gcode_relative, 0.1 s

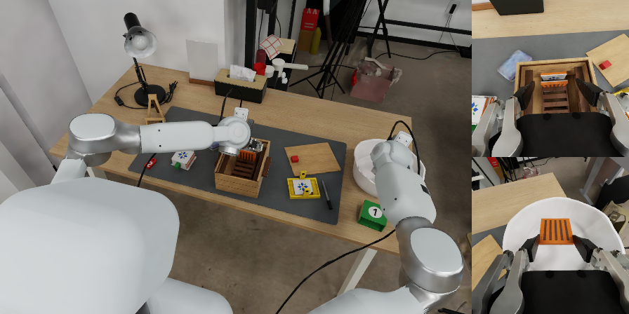R 786 -499 104, 64 -23 -73, -35 -94 -2, 66. L 705 -4 107, 58 1 -82, 1 -100 0, 78. Camera -74 -188 968, 63 18 -75, 28 -96 0

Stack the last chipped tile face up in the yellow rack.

T1 G91 G1 X3.1 Y-1.7 Z-16.7 A0.3 B0.4 C0.2 S24.5
T2 G91 G1 X1.7 Y1.0 Z-9.0 A0.2 B-0.2 C0.0 S78.5
